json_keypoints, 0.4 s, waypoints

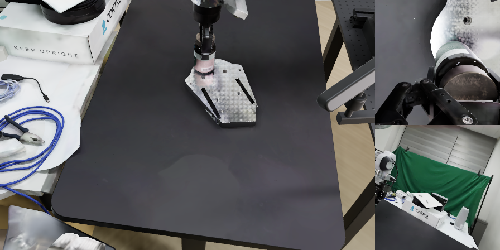R 605 135 93, 0 0 -100, -8 100 0, 64. Camera 603 998 818, 4 -62 -78, -100 -6 0
{"arm": {"points": [605.1, 134.9, 213.4, 608.6, 92.8, 93.5, 601.9, 176.7, 93.3]}}

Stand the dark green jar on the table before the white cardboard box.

{"arm": {"points": [658.0, 119.4, 263.0, 659.8, 97.4, 143.0, 655.9, 141.8, 143.0]}}
